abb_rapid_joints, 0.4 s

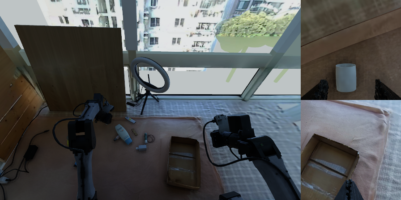R joints 11 60 72 -63 -1 -1, 262 -254 278, 60 15 -78, 22 -98 -2, 2. L joints 4 137 114 -54 8 27, 517 330 33, 23 -12 -97, -40 -92 3, 49. Camera -89 73 902, 68 -4 -73, -3 -100 3
T_ROB_R: MoveAbsJ [11.2,60.4,72.2,-63.3,-1.4,-1.0], vmax, fine, tool0;
T_ROB_R: g_MoveTo 2.3;
T_ROB_L: MoveAbsJ [4.5,137.4,114.2,-53.9,8.2,26.5], vmax, fine, tool0;
T_ROB_L: g_MoveTo 49.3;

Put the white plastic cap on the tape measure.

T_ROB_L: MoveAbsJ [4.4,139.2,114.3,-52.3,6.3,25.3], vmax, fine, tool0;
T_ROB_L: g_MoveTo 48.5;
